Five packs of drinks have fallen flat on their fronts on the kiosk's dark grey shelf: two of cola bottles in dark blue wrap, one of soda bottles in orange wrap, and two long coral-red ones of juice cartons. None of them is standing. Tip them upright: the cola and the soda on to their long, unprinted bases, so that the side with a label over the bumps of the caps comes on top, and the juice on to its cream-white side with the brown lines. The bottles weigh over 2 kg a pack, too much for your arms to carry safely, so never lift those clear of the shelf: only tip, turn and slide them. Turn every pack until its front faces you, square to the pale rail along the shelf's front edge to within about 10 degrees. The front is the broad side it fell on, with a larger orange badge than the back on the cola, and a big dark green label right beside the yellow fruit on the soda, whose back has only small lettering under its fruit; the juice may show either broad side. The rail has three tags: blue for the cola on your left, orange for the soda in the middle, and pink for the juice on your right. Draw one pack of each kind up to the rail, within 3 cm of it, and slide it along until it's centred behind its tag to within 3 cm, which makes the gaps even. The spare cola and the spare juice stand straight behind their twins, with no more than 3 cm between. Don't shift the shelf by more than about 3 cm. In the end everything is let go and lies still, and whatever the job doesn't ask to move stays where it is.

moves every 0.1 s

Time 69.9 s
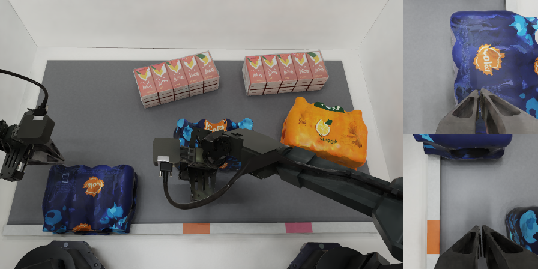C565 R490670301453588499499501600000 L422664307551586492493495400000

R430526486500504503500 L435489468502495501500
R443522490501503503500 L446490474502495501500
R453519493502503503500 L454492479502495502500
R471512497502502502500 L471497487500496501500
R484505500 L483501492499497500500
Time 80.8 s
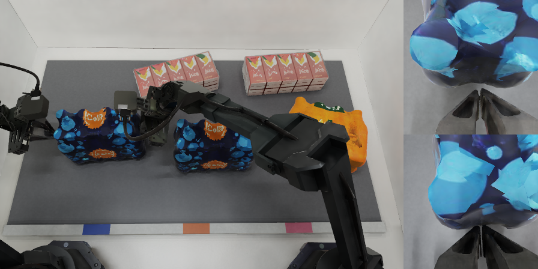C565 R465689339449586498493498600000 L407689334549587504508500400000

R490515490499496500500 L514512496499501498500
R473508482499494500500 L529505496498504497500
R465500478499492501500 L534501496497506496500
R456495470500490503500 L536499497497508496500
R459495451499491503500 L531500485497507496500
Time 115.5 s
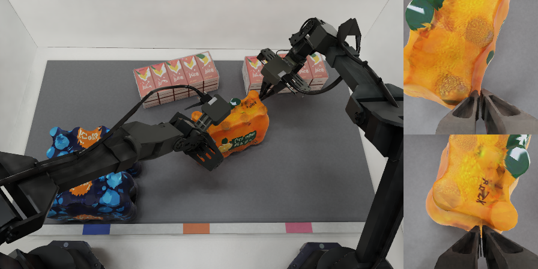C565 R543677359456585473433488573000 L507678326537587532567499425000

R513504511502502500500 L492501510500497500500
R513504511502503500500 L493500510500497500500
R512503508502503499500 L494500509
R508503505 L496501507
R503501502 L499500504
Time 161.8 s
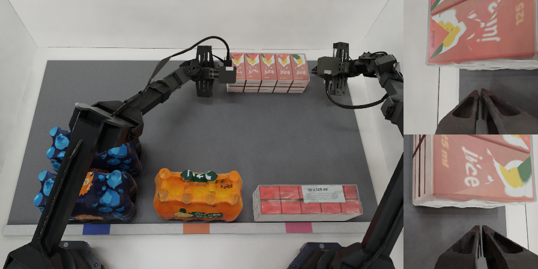C565 R593702400451574547502447585000 L517704402549564559499568427000

R487512501 L519507495
R461507500499495501500 L539500489500506499500
R437505499498490502500 L559498482500510499500
R427502499498488502500 L568497474500513500500
R423501498498486503500 L574496465500515500500
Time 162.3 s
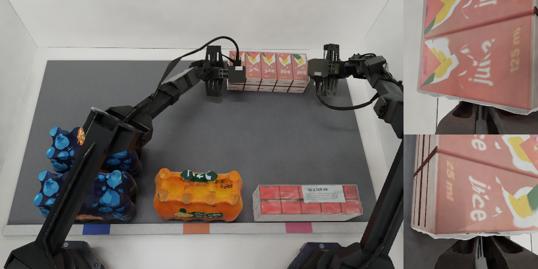C565 R587704401451574546501447585000 L524706405551563559499568427000

R430501491497486503500 L571495449498514500500
R438501484497487503500 L568495434496512500500
R438500482496485503500 L568494428493510500500
R441500483496485503500 L569490428491509500500
R445500480494483502500 L568488422487508499500
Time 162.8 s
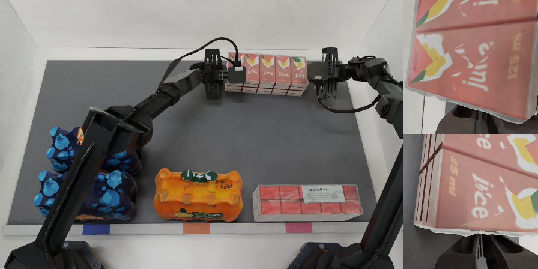C565 R586705397449575542497449586000 L523708400547569556504561421000

R448500476494481502500 L566487416484507499500
R450499472492480502500 L562486411480505499500
R453499469491479502500 L559483408478503498500
R454498468491479502500 L555482408477502497500
R456497468490480501500 L549481411477501496500
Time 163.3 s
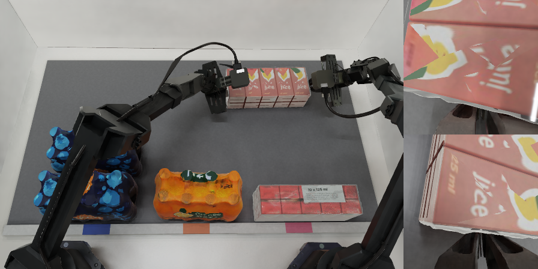C565 R585705388444578528485457589000 L522709384542582539518535408000

R456498470490481501500 L546481416479501494500
R457497472491481501500 L542479423481500493500
R458497475492483501500 L541480432484500493500
R459496478492484501500 L539479439486500493500
R459496482493486501500 L537479448492501494500
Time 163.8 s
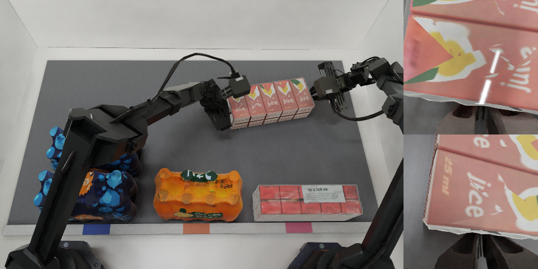C565 R585706377443582511470467590000 L523709362544588517532503405000

R460497484494487501500 L534480455496502495500
R468496492496492501500 L529481468499503496500
R474497498498495501500 L523481480501503497500
R489497506499499500500 L513483491501502498500
R505497512500502499500 L503486497501500499500
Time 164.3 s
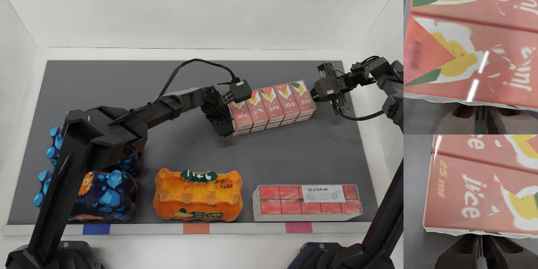C565 R585705376444582508468469590000 L524709358545588515535499406000

R503498511 L504486497
R502501505 L505487497
R501503501 L505489496
R501502501 L505489496
R501502501 L505489496
R501502501 L505489496
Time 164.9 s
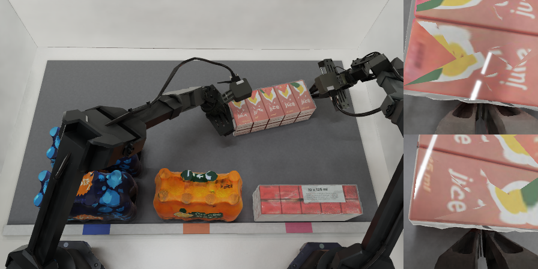C565 R585704378444583509468469590000 L524707358545588516535499406000

R499502500 L504492496
L504495497
L504497497
L504498497
L503499498
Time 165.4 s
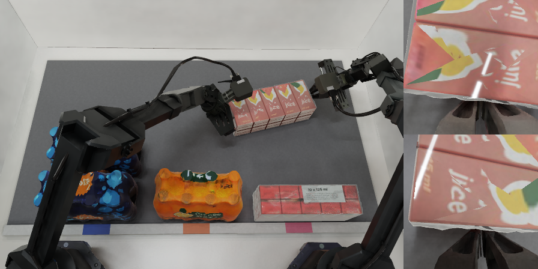C565 R585705378444583509469470590000 L524706357545588516535499406000

L502499498
L502499499
L502499499
hold
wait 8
L492501510501501500500
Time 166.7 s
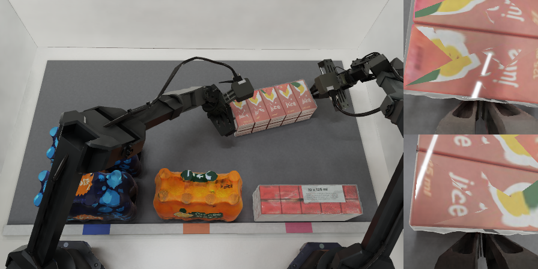C565 R585705378444583508469470590000 L525705357545588516534500406000

L484502519503502500500
R502502510502503501500 L480504525505504501500
R503502519504506501500 L478506529508504502500
R502503516503506501500 L481509524505501502500
R501503509502506501500 L487512516502499502500
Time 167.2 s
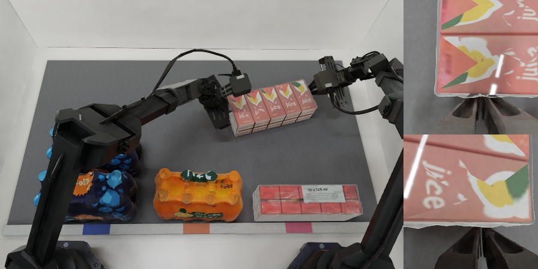C565 R586706383444582514474466590000 L523702363547586521525509404000

R483501502501501501500 L502514506500500502500
R464501496499496502500 L513516499499501501500
R445500492498491503500 L525512489500503500500
R429496491497486504500 L536509477500506498500
R422492490497484505500 L541500474500506497500
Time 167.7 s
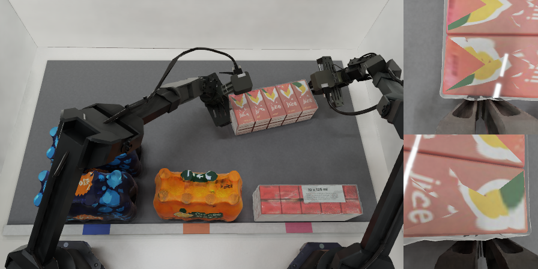C565 R584706384445582517476465591000 L524703365546586522525511404000

R415487490497483505500 L546492472501507496500
R416481488496483505500 L546485469500507496500
R418474486495483505500 L545478467499507496500
R420467484494483505500 L546470463498507496500
R423461482494484504500 L546462461498507496500
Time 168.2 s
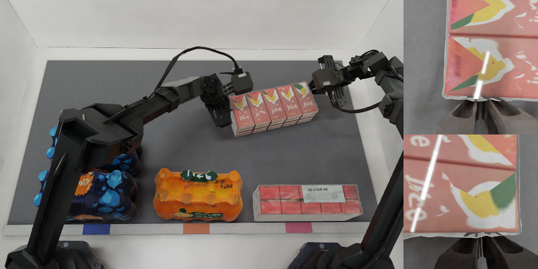C565 R585702381445583513475469592000 L524702363545587518525507403000

R431457480493486503500 L545456459498507495500
R438457478492487503500 L543453458497506494500
R449461474490488502500 L539456457497505494500
R459464472489490502500 L535458458498504495500
R470470468488493501500 L531463458499503495500
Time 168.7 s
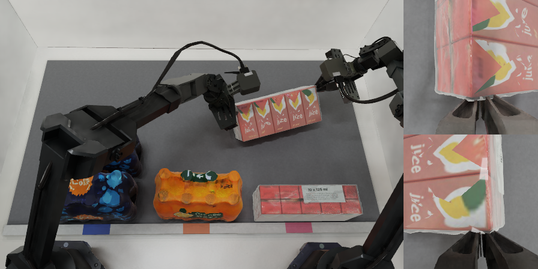C565 R586690374449586503474481595000 L526692353545588511524500403000

R479475466487495500500 L528468459501503496500
R484482464486495500500 L525476460501502496500
R490488462485496499500 L521482463502501496500
R495494465489498500500 L514490471502499497500
R499497467494499501500 L507496479501497498500
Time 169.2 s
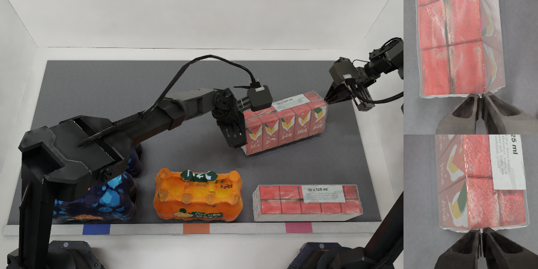C565 R590686361452587490474497597000 L531687340547588510522499403000

R500500477497500501500 L500500492500496498500
R503500486500500501500 L494503501500496499500
R502502488 L493507503500496500500
R502504487501500500500 L494511499500497501500
R502502491 L493512498
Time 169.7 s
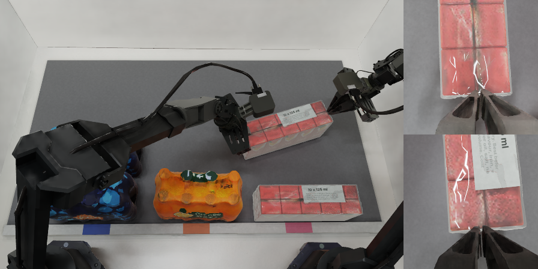C565 R592689355452587489476499597000 L532686336548587513524501403000

R501500493 L492511500
R500498495 L491509502498498501500
R501496496 L491508504498497501500
R501496496 L490508504499498501500
R501497496 L490508505499498502500
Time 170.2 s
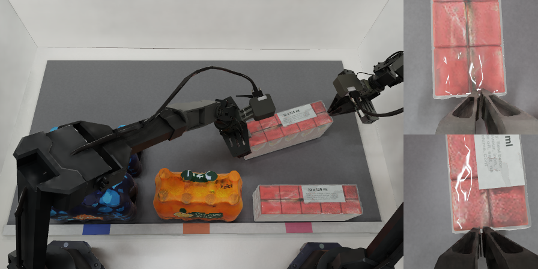C565 R593689354452587489476499597000 L532687335548587512524500403000

R500497497 L492507504
R500498498 L493505505
L495505503
L497504501
L498504500
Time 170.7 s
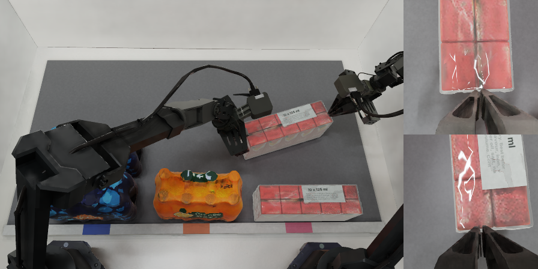C565 R593688353452587489476499597000 L531688336548587513526500403000

L499504499
L499504499
L499504499
L500503500
L500503500
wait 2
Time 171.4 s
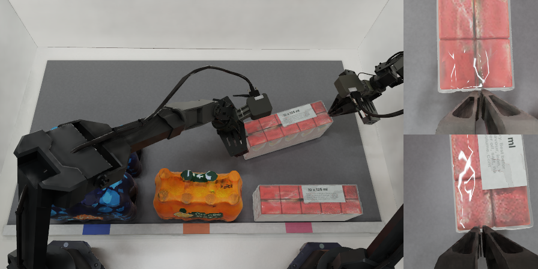C565 R593688353452587489476499597000 L531689336547587512526500403000

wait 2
R502494501499499501500 L495493500
R505488503 L489487500500499499500
R503486506494509497540 L490483501
R502487509489521492540 L494479502
R499486511484533487540 L497478500
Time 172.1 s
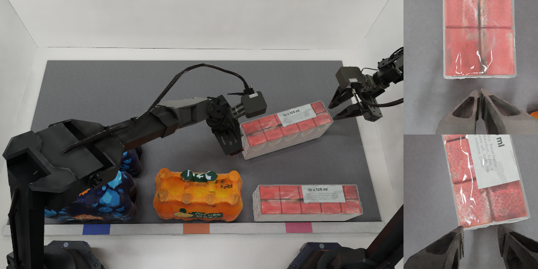C565 R594685353453587486493512599037 L527687335546588511527498404000

R494485513481538484537 L498478499501501499500
R493485514481541483524 L498478499
R493485514482542483510 L498478501
R494486515484543483500 L499478501
R494487515485544483500 L500478501
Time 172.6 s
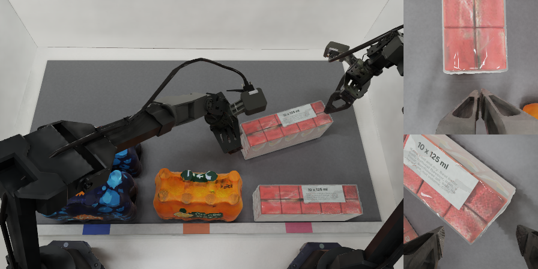C565 R590680355466592483562536570067 L526682335546588510526498403000

R493488515486545483500 L500478502
R491488515487545483500 L501478502
R490489515488545483500 L502478503
R490491514489545482500 L503478504
R489493514490546482500 L504478505
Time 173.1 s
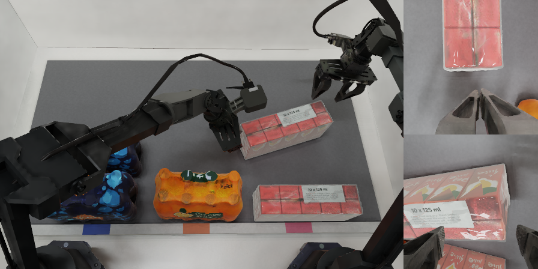C565 R585677358477595480597523498067 L525679334545589510526497403000

R488495513490546482500 L504477505
R487497512491546483500 L504477505502500498500
R487500512491547483500 L505477505502500498500
R486504511491548482500 L505477504502500497500
R485506510491548482500 L505477504503500497500
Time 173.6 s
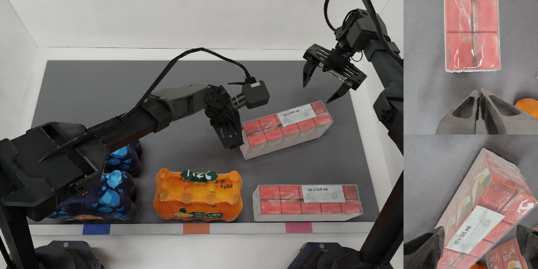C565 R579675361486596478574496433067 L526676334545589509526497403000

R485506509493547482500 L505477505503500497500
R484506509493548482500 L505477504503500497500
R485507508494548481500 L505478504503499497500
R485507508494548480500 L506477504503499498500
R484507507495548480500 L506477503503500498500
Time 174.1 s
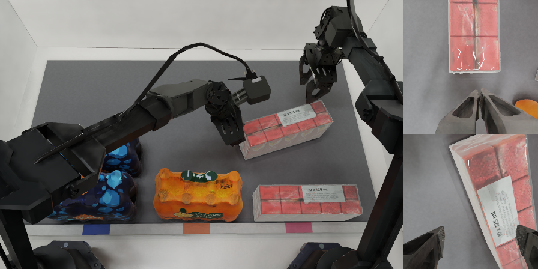C565 R571676363494596473491472404067 L526673335545589510527497404000

R484508507496548480500 L506477502503501497500
R484508506497548479500 L507477502503501497500
R484508506497548479500 L506477501502500497500
R485508505497546480500 L506477501503500497500
R487508505498543481500 L506478501503501498500
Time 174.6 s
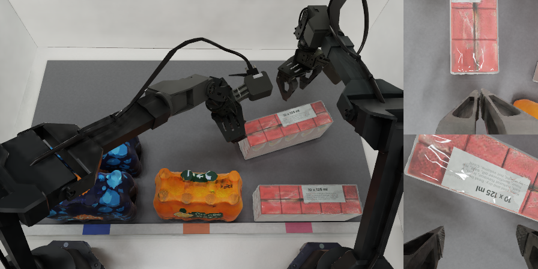C565 R564678364500595468420481443067 L526669336545589511527498404000

R489506505499534484500 L506479502503501498500
R491506504499527487500 L506479501503501497500
R495506503499515492500 L506481500502500497500
R498505503500506495500 L506483500502501497500
R500504504501501497500 L506484500503501497500
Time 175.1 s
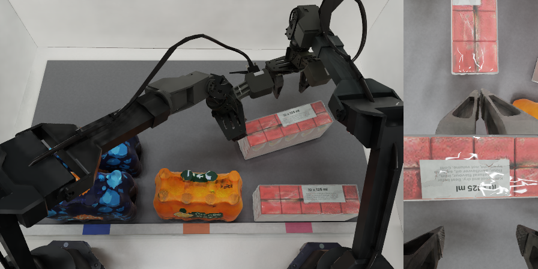C565 R561679364502594466405491471067 L526668336545589511527498404000

R500504504 L506485500503501498500
R499504504 L506484501503500497500
R499504504 L506485500502501497500
R499503503 L505489499
R500502502 L504493499
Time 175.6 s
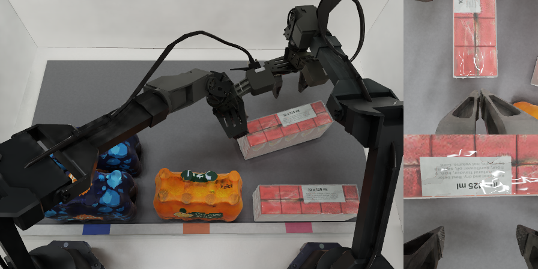C565 R561680365504594467405493470067 L527665336547588512528498404000

L503496498
L501498499
hold
hold
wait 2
R499514500
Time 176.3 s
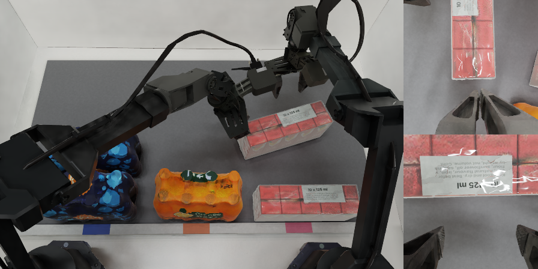C565 R561680366504594467405494470067 L528664336547587512527499404000

R500528500
R499540498
R501546495
R503541489
R504534483
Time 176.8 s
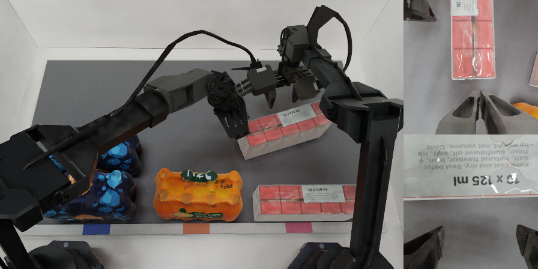C565 R561694366504595468405494470067 L528664336547587512527499404000

R506520477498499499500
R508511473
R508501472498499501500
R509494474500498502500
R510493472500498502500
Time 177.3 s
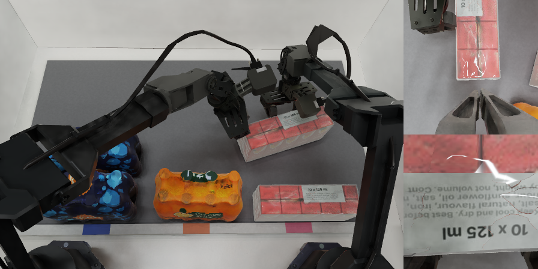C565 R562701355505594467405493468067 L528664336547587512527499404000

R513494468499498502500
R518495463499502503500
R521496458499505504500
R523497457499511504500
R522498457498516504500
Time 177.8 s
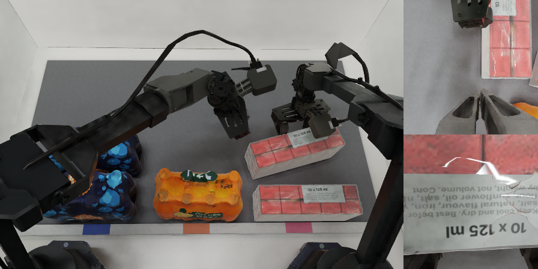C565 R568700341498594467404489474067 L528664336547587512527499404000

R519498459498518503500
R517499460498519503500
R512500464499515502500
R508500467498512502500
R505500473498507502500
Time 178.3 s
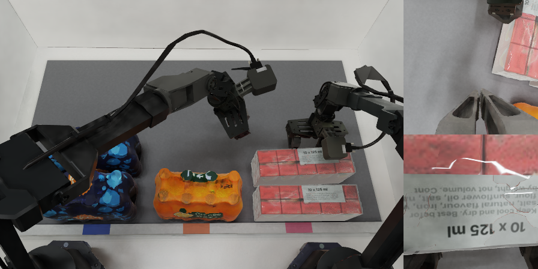C565 R574699329488594469401486495067 L528664336547587512527499404000

R503500475498505502500
R503501481498503501500
R502501485498502501500
R502501491
R502501493499501501500
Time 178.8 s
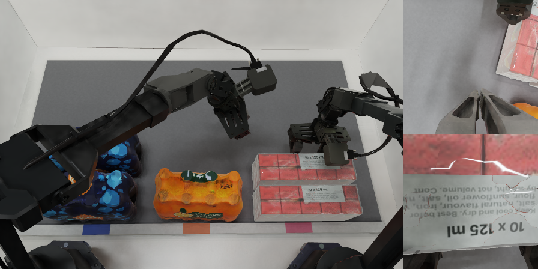C565 R574699327487594470401485498067 L528664336547587512527499404000

R502501493
R502501492
R503501492
R503501492
R503501492
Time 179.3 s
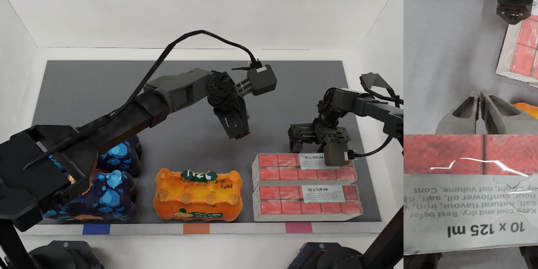C565 R574699326486595470401485498067 L528664336547587512527499404000

R502501493
R501500495
R501500497
R500500498
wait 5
R500497507 L501500500501500500540
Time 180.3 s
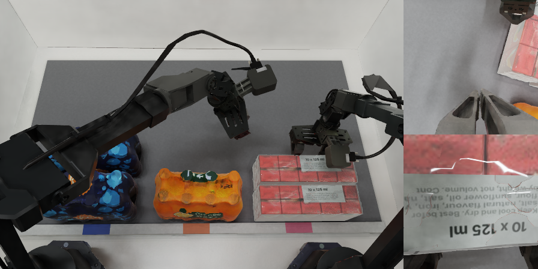C565 R575699325485594469401484499067 L528664336547587512527499404005

R500492515 L501500500500500500540
R500475523502500500500 L500501500500500501540
R500460530505501499500 L500501500500500500537
R499437523505501499500 L500500500500500500524
R498420514503501500500 L501500500500500500511
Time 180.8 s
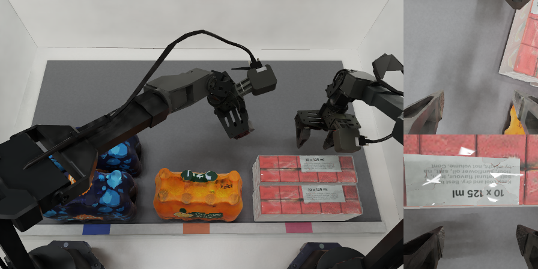C565 R575684330485594468401484499067 L528664336547587512527499404065

R497416505501500500500
R498420500
R497435499
R497446500
R497467503
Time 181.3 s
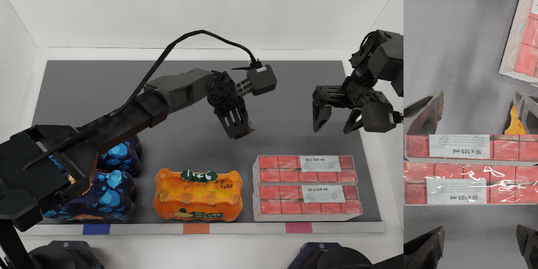C565 R575656327485593467401484498067 L528664336547587513527500404066

R497483506
R497492508
R497494509
R497495509503501499500
R497495509503501499500
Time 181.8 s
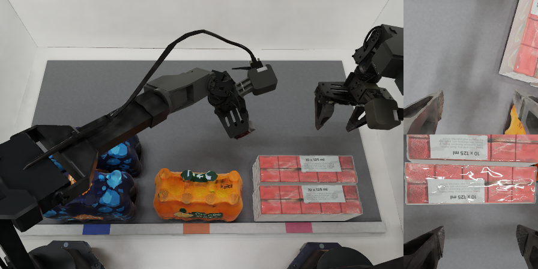C565 R575654327486593468401484499067 L528664336547587513526500404066

R497496506
R498498504
R499499502
hold
hold
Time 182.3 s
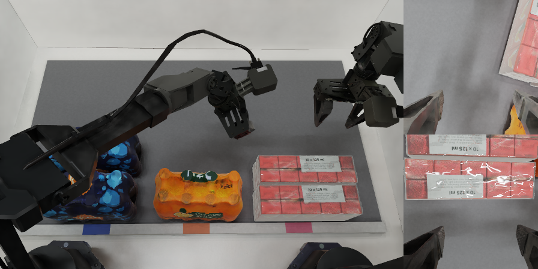C565 R575653328486594469401485499067 L528664336547587513526500404066

hold
hold
hold
hold
hold
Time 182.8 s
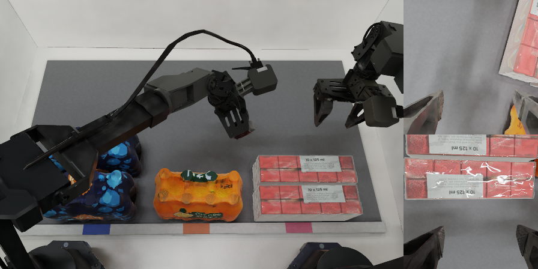C565 R575653328486594469401485499067 L528664336547587513526500404066

hold
hold
hold
hold
hold
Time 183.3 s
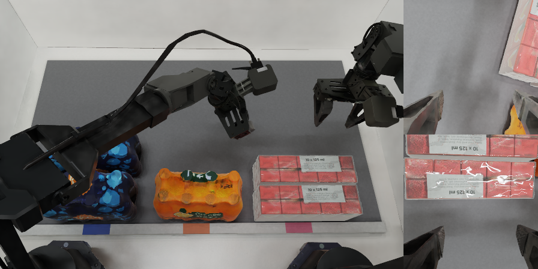C565 R575653328486594469401485499067 L528664336547587513526500404066

done
